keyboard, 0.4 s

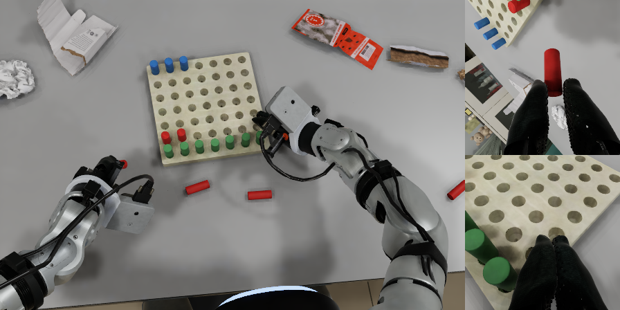R 47 940 401, -70 50 51, 59 -1 81, 0. L -185 861 289, 9 73 68, -50 62 -60, 12. Camera 963, 0 94 34, 100 0 0

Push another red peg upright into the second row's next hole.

R> a1 L> d47 r1 w29 k3 e8 j8 x12
